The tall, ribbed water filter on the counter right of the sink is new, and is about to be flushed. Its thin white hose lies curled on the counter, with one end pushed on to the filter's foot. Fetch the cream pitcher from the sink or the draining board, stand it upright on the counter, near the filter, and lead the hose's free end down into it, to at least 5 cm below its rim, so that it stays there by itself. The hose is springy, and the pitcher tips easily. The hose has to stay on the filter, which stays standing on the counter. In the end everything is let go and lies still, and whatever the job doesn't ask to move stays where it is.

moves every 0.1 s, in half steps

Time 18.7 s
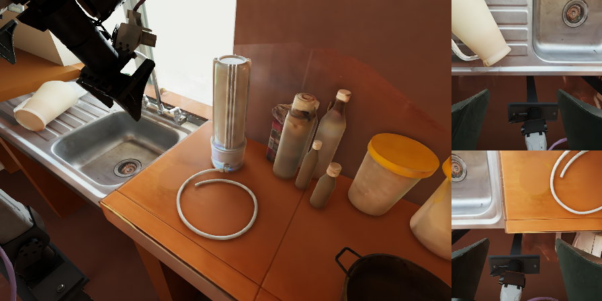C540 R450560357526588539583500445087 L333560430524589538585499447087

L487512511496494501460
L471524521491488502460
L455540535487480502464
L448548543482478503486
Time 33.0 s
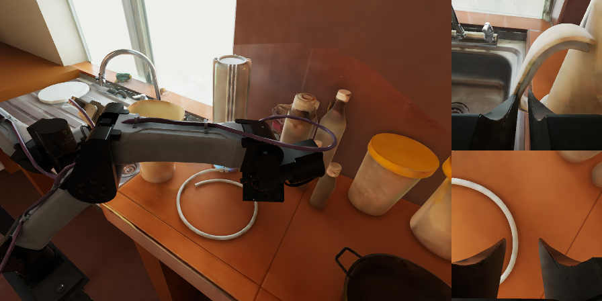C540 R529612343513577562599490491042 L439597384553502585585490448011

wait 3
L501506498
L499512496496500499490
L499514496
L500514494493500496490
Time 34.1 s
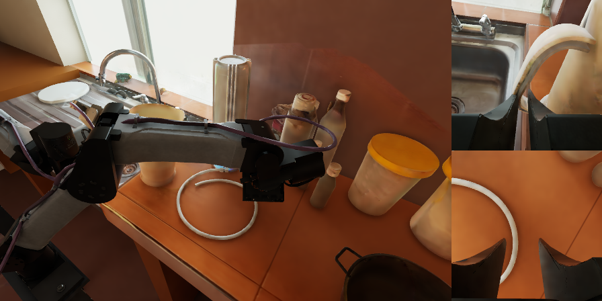C540 R529612343513577562599490491042 L440600382553504585584487448011

L497518495493500496490
L497520495493500496490
L498522493492500498490
L498522493
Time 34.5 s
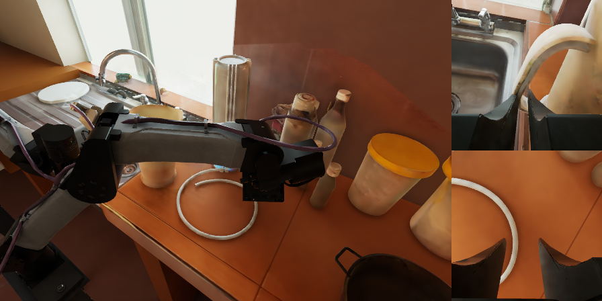C540 R529612343513577562599490491042 L440602382552506585584482449011

L497524495
L497528495
L497530497
L497534497
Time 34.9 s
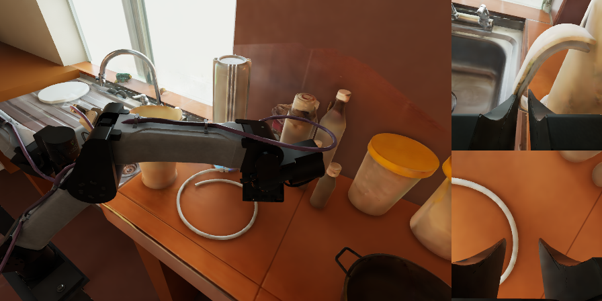C540 R529612343513577562599490491042 L440603382552506585584479450011

L494538498502502507490
L494538498502502507490
L492542498504502509490
L490544499503502511490
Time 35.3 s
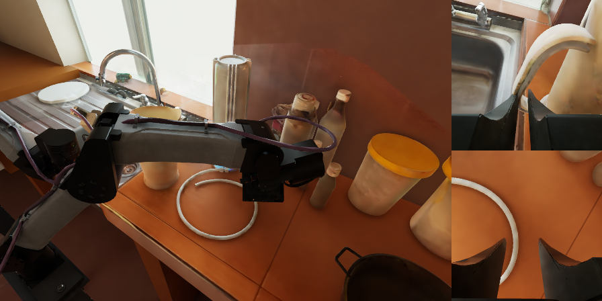C540 R529612343513577562599490491042 L441604381552505585583476450011

L490546499504502514490
L487550501504502516490
L487554501504502516490
L487556501504502516490
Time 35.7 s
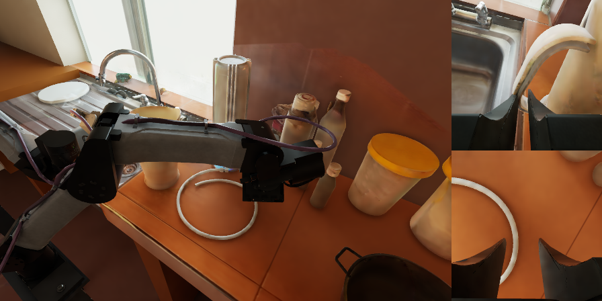C540 R529612343513577562599490491042 L441604381552505586583474451011

L487560501505502518490
L487566501505504518490
L500500500500500500490
L500500500500500500490
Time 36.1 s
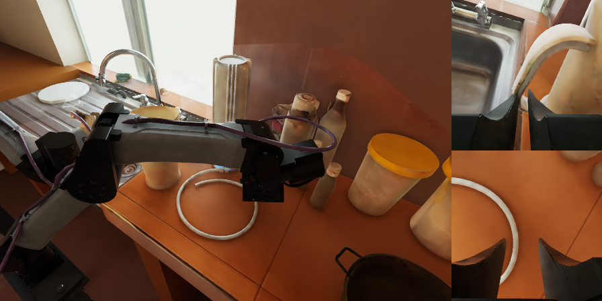C540 R529612343513577562599490491042 L441605381551504586583472452011

hold
hold
hold
L503500497506502508523
L509496492512502516523
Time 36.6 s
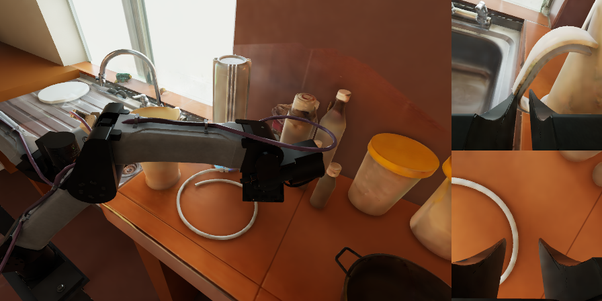C540 R529612343513577562599490491042 L441604381551503586583472452023

L492490471512506516519
L471496450510512515500
R496504499 L446486449506522514500
R492508498500498500500 L428466461503528511500
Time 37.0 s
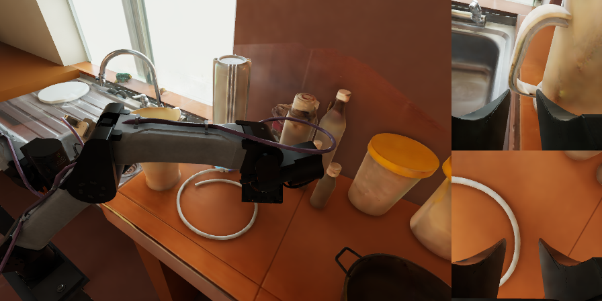C540 R528614343511578562599493491042 L438604373557504582581480444033

R493504496 L441446481501524504500
R499496496502496492500 L447434504498528499500
R499494496501494490500 L445448518498532506500
R499494498503492490500 L441454525500534508500
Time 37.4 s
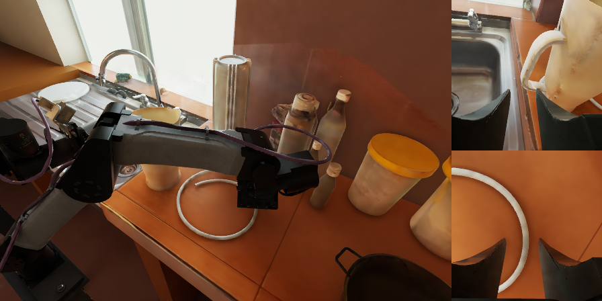C540 R525617342509579561600495492042 L429594372568505573573480434033

R502498501503494490500 L443446533499534502500
R506500502503496490500 L441450537499536502500
R505502504502496492500 L440458537501536504500
R507500504502496492500 L439462532503536505500
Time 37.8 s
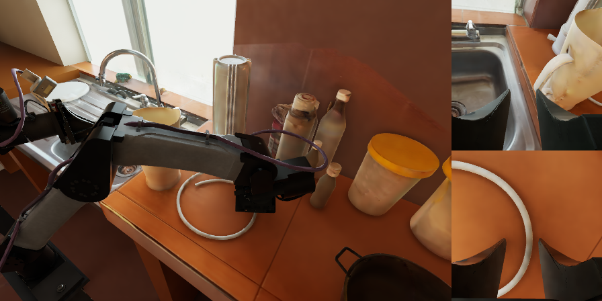C540 R525620341509579561600494494042 L419584379578506563562478425033

R509500505502496492500 L443468525503536503500
R507500504504498493500 L449478519503532503500
R507500504504498493500 L457490511505528504500
R507502504504498495500 L467502505505522506500
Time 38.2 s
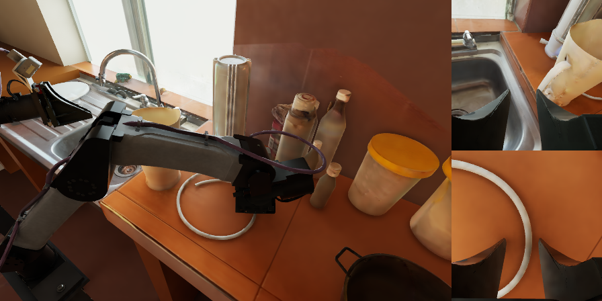C540 R525621341510578562600493494042 L412576383585504552552475418033

R507506506 L470508504507520506500
R507508506 L471510506507516506500
R505510504 L471510508505514506500
R505512504 L471510506505512506500
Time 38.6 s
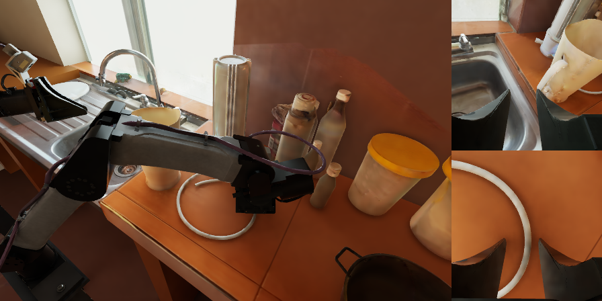C540 R525621341510578562599492494042 L410574384588503547546475415033

R505512506 L473512507505510506500
R505514504 L473514507504510507500
R505516504 L473516509504508507500
R505516504 L475516507505506506500
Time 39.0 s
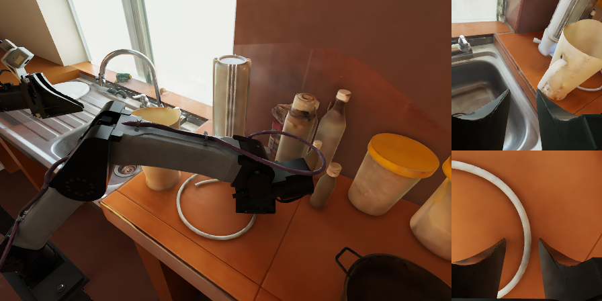C540 R525621341511577562599492494042 L408572385590503543543475413033

R503516503 L480518505505506506500
R503516503 L484524504504504507500
R503516503 L484526504504502507500
R501516502 L484526504504502507500
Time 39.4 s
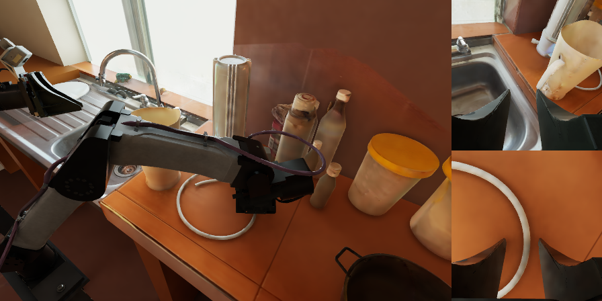C540 R525620342511577563599491494042 L407572385591503542541476412033

R501516502 L484526506504502507500
R501516502 L488516505505500506500
R501516502 L493508502
R501516502 L498504501
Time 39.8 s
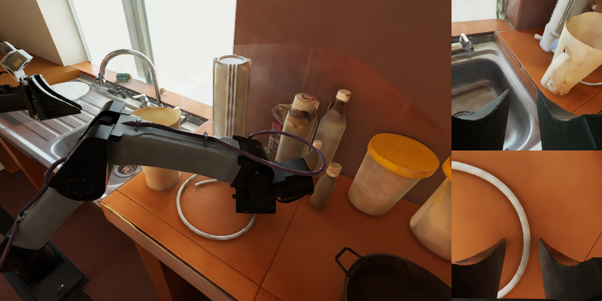C540 R525620342511577563599491494042 L405575386591504542542478412033

R501516502 L498504499
R501516502
R501516502
R501516502
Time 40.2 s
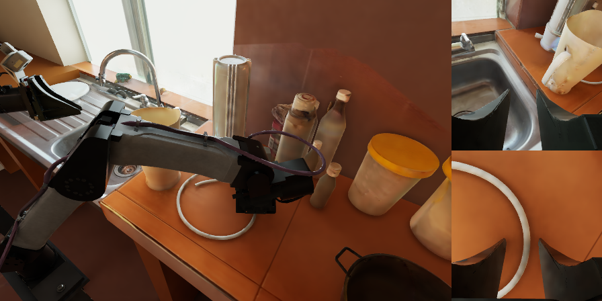C540 R525620342511577563599491494042 L405575386591504542542479412033

R501516502
R501516502498498499460
R501516502498498499460
R501516502498498499479
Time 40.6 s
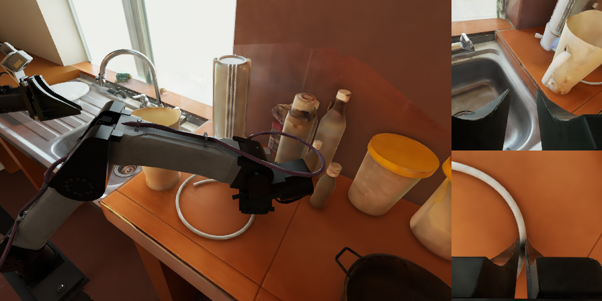C540 R525621342511577563599491494007 L405575386591504542542479412033

R501514502498498499493
R501514502498498499493
R501514502498498499493
R501514502
R501514502
R501514502
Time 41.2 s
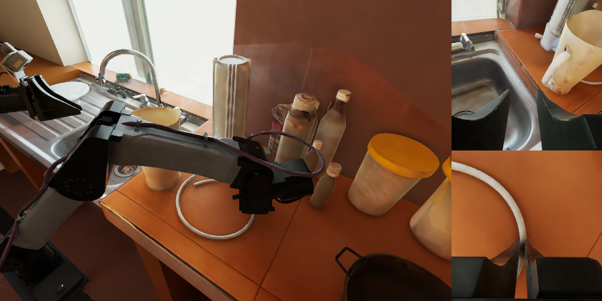C540 R526621342511577563599490494007 L405575386591504542542479412033

R499514502
R501488502
R502464501501500498493
R515414500506504487493
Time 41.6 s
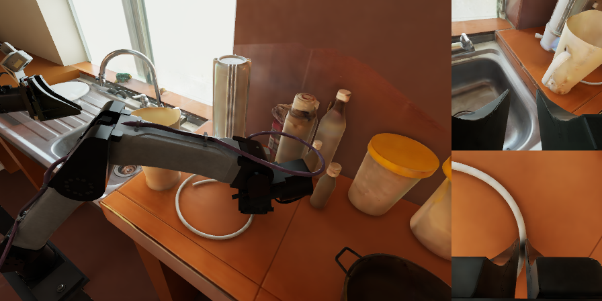C540 R525621341510577563599492494007 L405575386591504542542479412033

R531364501513508475493
R539316501521512462493
R539280501530514454493
R530268504535514452493
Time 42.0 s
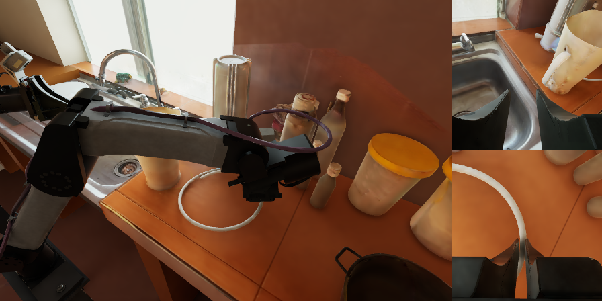C540 R530602340526570566596476488007 L405575386591504542542479412033

R521274508537512452493
R503286511537510459493
R488298511537506465493
R471308513536502469493
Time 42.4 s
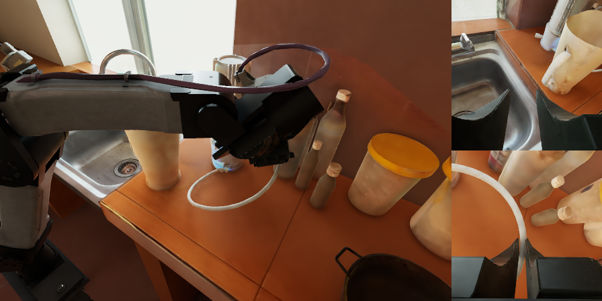C540 R534571341546550574586454477007 L405575386591504542542479412033

R463314512536500469493
R443320517535492466493
R421328521530488467493
R394352530523478469493
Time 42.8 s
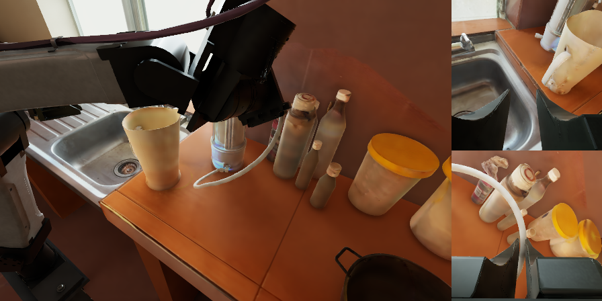C540 R528544343553527580575440471007 L405575386591504542542479412033

R376370535518472468493
R359400541510464465493
R350420544505460462493
R368444541502462465493
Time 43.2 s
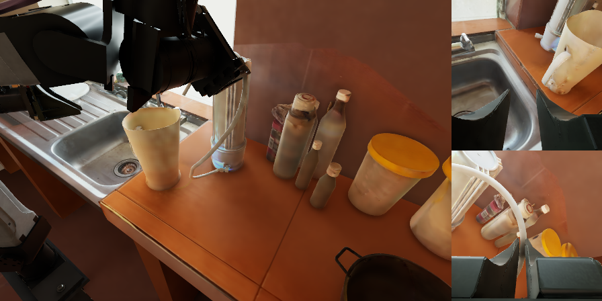C540 R509530346545514588566428478007 L405575386591504542542479412033

R389458539499466466493
R429472532498474477493
R458482521499484487493
R477484514500490492493
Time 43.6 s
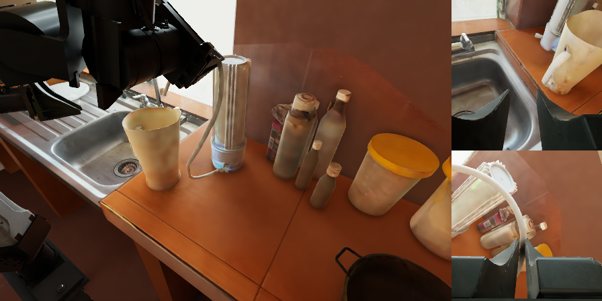C540 R500528349538511592560422485007 L405575386591504542542479412033

R482484513502492494493
R482480513502492494493
R480480513501492496493
R483482510501494496493
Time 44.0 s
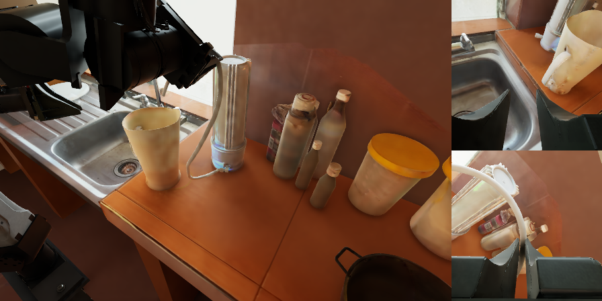C540 R499528350535510593560421486007 L405575386591504542542479412033

R486482506
R491484504
R496488501
R498490499
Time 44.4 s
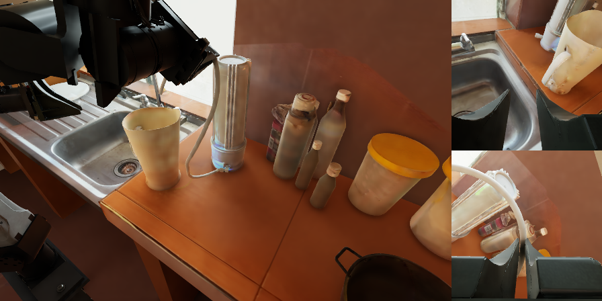C540 R497527351534510593559421486007 L405575386591504542542479412033

R501492498
R501494498
hold
hold
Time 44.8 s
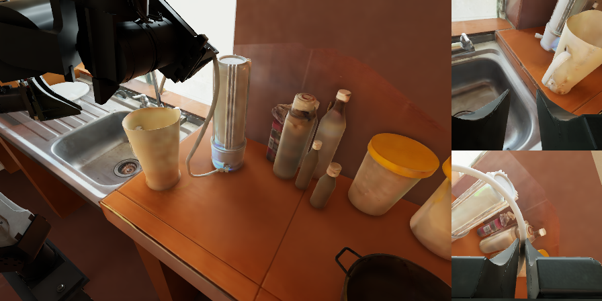C540 R497526351534509594559420486007 L405575386591504542542479412033

hold
R494510500495500496493
R487518502490500493493
R472530504482500482493
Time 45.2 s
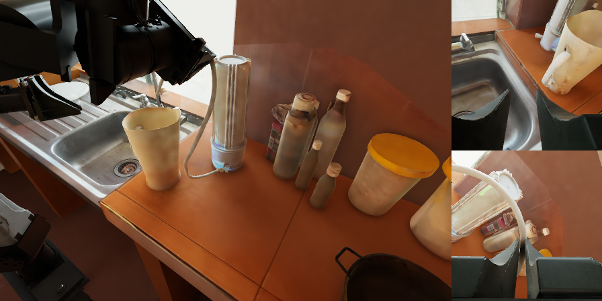C540 R495527351533512594559420489007 L405575386591504542542479412033

R462540508475502472493
R456562508468502468493
R460580509464504467493
R466590509462506466493
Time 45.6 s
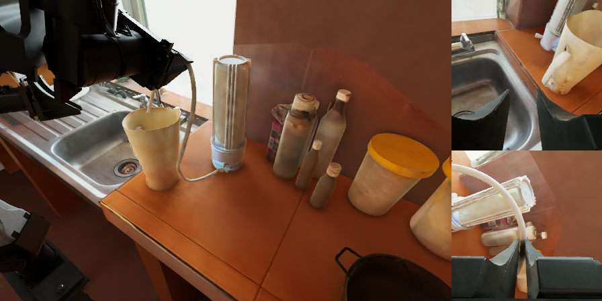C540 R485533354533519592546411502007 L405575386591504542542479412033

R469594508461506468493
R481578501469506477493
R488574499472508482493
R490572499475508487493
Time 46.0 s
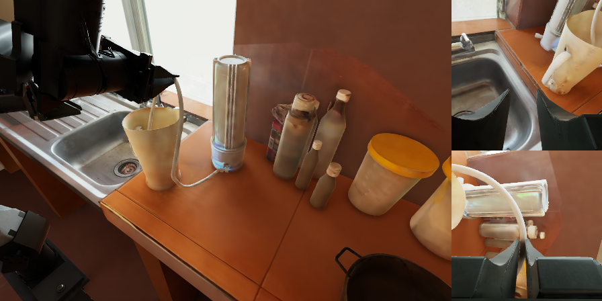C540 R478540356537527589533407514007 L405575386591504542542479412033

R489572501476506489493
R492564500478506490493
R498558499483506493493
R501554498485506496493
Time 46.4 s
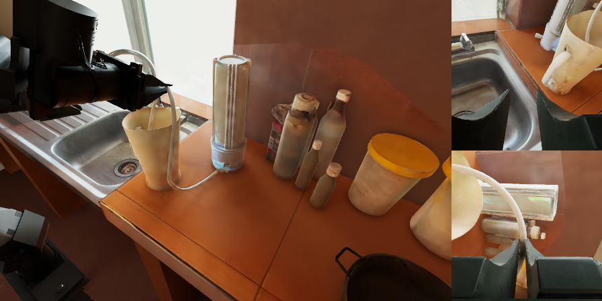C540 R474545357539531587527406522007 L405575386591504542542479412033

R503552497487506496493
R502548499488506497493
R502546501488506497493
R502546501488504499493
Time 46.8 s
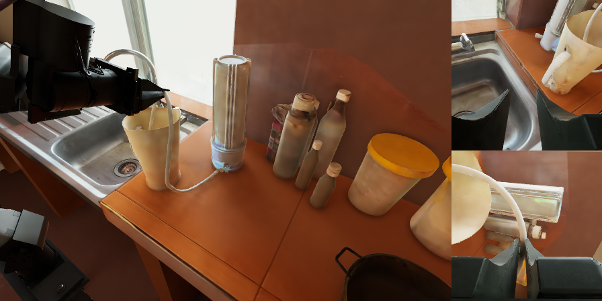C540 R473548357540533585524406525007 L405575386591504542542479412033

R502546499488504499493
R507542498490504499493
R507538498491504502493
R509536498493504502493
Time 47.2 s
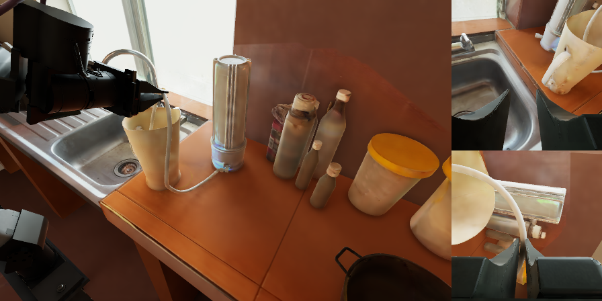C540 R472549357541534584522406527007 L405575386591504542542479412033

R509536498495504503493
R509534498494504505493
R509534498494504505493
R506526500495502503493
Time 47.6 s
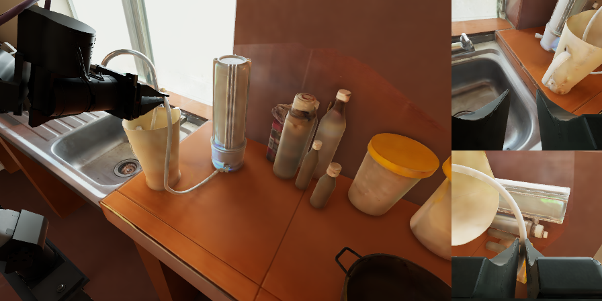C540 R473552357542536584523407528007 L405575386591504542542479412033

R506520500
R504510501
R504506501
R502504501
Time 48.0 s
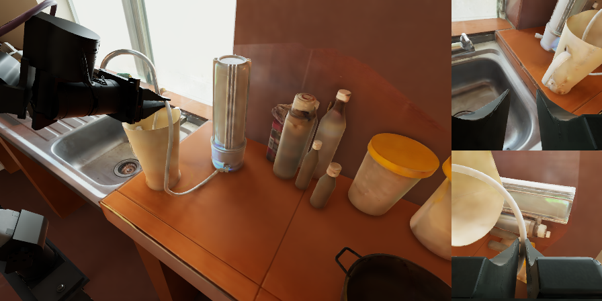C540 R473553357542537583523407529007 L405575386591504542542479412033

hold
hold
hold
R500500500502500501525
R500500500502500501525
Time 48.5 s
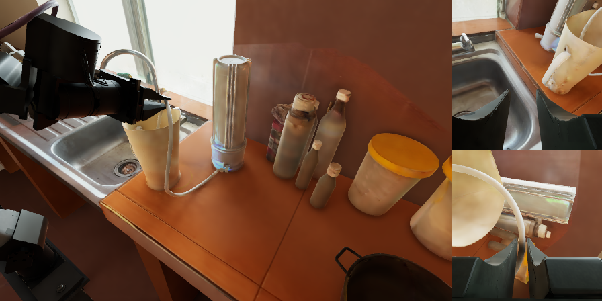C540 R473554357542537583523407529022 L405575386591504542542479412033

R500500500501500502519
hold
hold
hold
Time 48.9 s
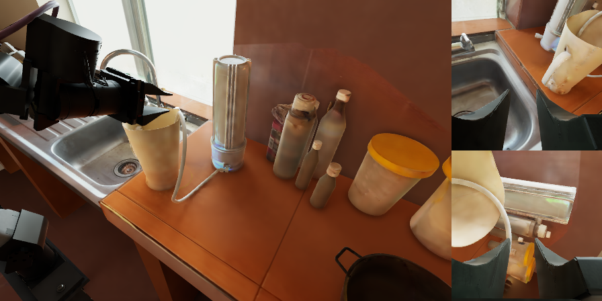C540 R473554357542537583523407529031 L405575386591504542542479412033

R493492490
R488486478
R478464462
R473436449502500492500
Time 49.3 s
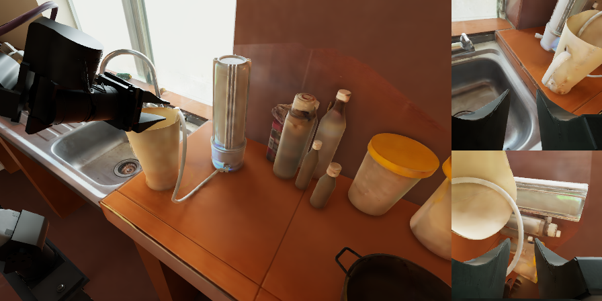C540 R471556353541541582531410530031 L405575386591504542542479412033

R469402447504496485500
R466388451505494483500
R469398462505492483500
R477414472502490484500
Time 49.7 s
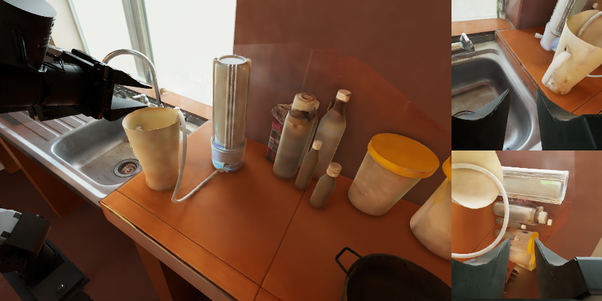C540 R467543343543539581529409529031 L405575386591504542542479412033

R483442487502490486500
R492462498502492486500
R495478503501494490500
R496480501500498492500
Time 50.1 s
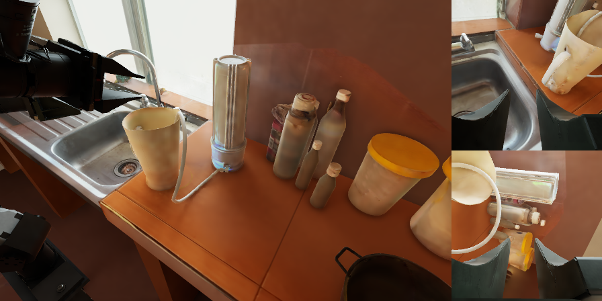C540 R466539343542537583526408529031 L405575386591504542542479412033

R496482499500498494500
R496482499502498494500
R496484499
R496490499
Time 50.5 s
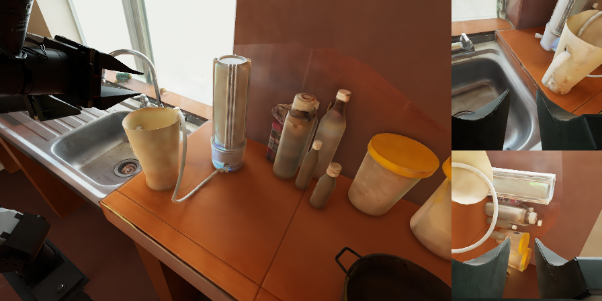C540 R466537343542536584523407529031 L405575386591504542542479412033

R498494499
hold
hold
hold
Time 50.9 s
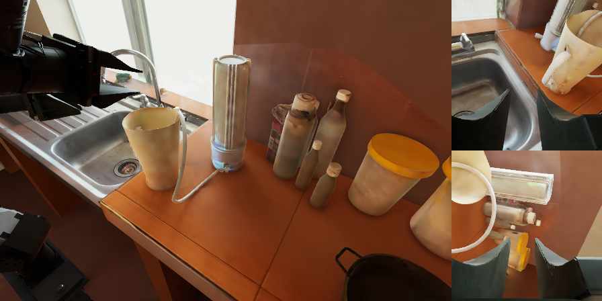C540 R465537343542536584523407528031 L405575386591504542542479412033

hold
hold
hold
hold
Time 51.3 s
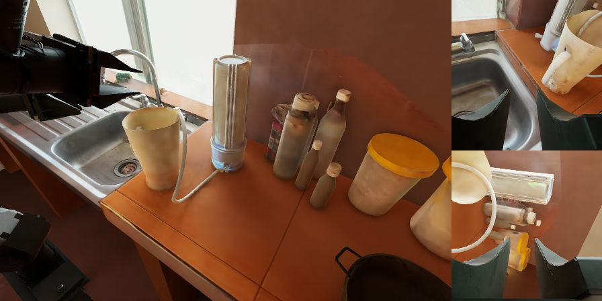C540 R465537343542536584523407528031 L405575386591504542542479412033

hold
hold
hold
hold
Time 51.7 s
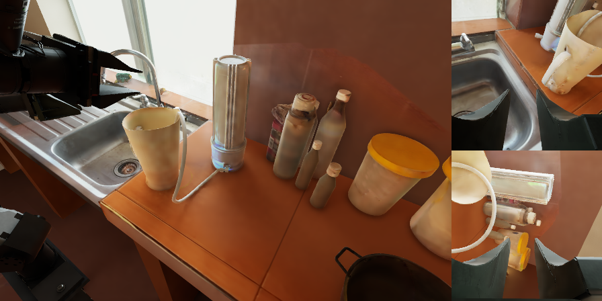C540 R465537343542536584523407528031 L405575386591504542542479412033

hold
hold
hold
hold
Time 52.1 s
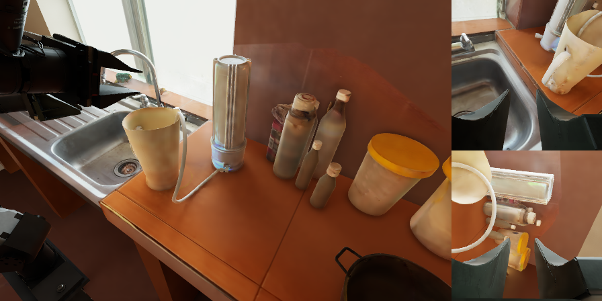C540 R465537343542536584523407528031 L405575386591504542542479412033

done
